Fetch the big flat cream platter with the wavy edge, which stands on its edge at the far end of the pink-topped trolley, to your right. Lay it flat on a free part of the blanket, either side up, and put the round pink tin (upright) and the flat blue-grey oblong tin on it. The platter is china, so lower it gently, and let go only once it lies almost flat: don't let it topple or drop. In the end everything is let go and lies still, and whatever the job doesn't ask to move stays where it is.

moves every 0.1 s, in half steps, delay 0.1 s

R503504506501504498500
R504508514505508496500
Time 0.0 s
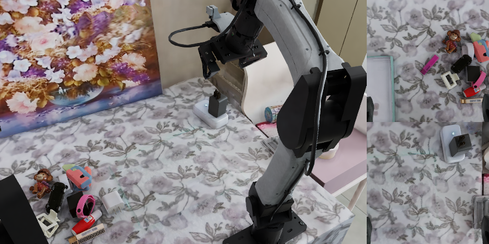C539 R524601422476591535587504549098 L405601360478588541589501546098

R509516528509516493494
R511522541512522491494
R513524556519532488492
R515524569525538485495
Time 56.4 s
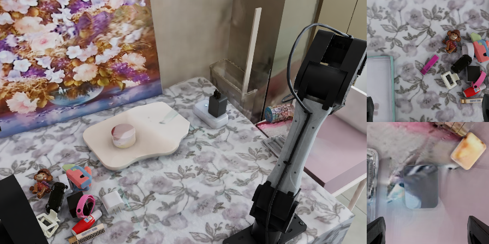C539 R597658444484597516577502563074 L405601360478588541589501546098

R491498492499500506500
R491498492499500506500
R489512496499500506500
R488524497499500506500
R484544500499500506500
R480560502499500506500
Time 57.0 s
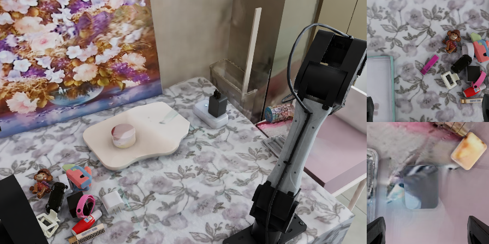C539 R597659444484597516577502563074 L405601360478588541589501546098

R480562502499500506500
R484540504
R483530509
R482526508
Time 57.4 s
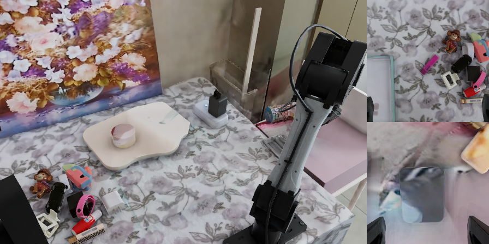C539 R597667445484597515577503564074 L405601360478588541589501546098

R479530504499500506500
R477532500498500508500
R478530499498502508500
R479522497499502506500
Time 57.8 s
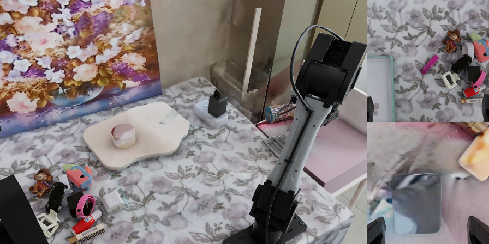C539 R597670446484597516577502564074 L405601360478588541589501546098

R478520499499500506500
R477522500499500506500
R478524499498500508500
R477520496496500507500
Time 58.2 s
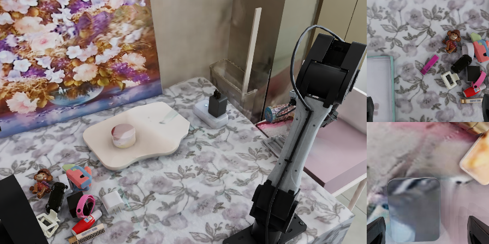C539 R597672446484597517577502564074 L405601360478588541589501546098

R478514494498500508500
R478510494498500508500
R479510492498502508500
R479508492498502508500
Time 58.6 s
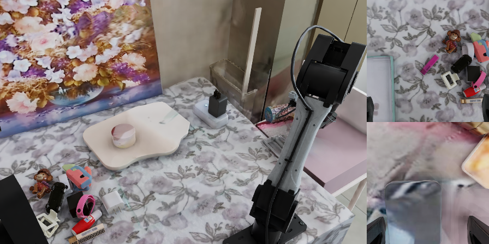C539 R596673447484597516577502563074 L405601360478588541589501546098

R479508492496500507500
R479508492496500507500
R479508492498500508500
R479508492498500508500
R479508492496500507500
R479508492496500507500
R479508492496500507500
R479508492496500507500
R479508492496500507500
R482508492496500507500
R486506492497500505500
R492504493
R494502494
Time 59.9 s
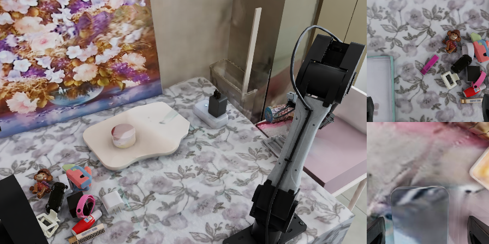C539 R595674447483597516577504564074 L405601360478588541589501546098

R496502495
R496502495
R496500495
R496500495
R496500495
R496500495
R496500495
R496500495501500503460
R498500496499500502460
R499502495499502502460
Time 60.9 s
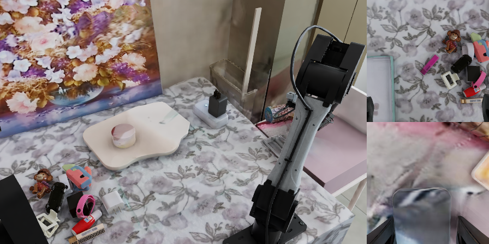C539 R594674447481597516577504564045 L405601360478588541589501546098

R500500496498502499460
R500500496498500499460
R500500496498500499460
R499486495
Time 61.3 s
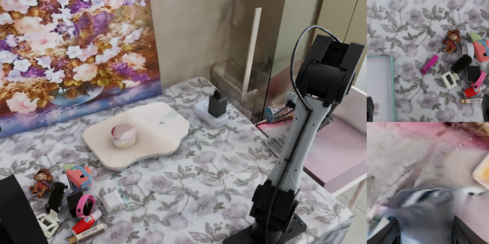C539 R594674447481597516577504564045 L405601360478588541589501546098

R497472494
R492442490
R487414490
R461390484501498498490
R441374486506496494490
R423396481507494495490
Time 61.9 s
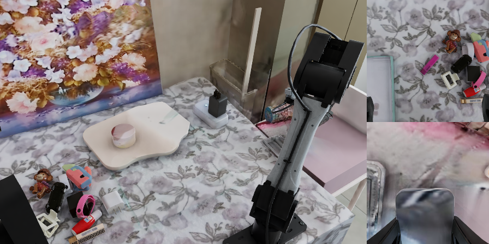C539 R590666444479597513576508564045 L405601360478588541589501546098

R417432472505494496490
R416468465501496498490
R444482477
R448478486505498496490
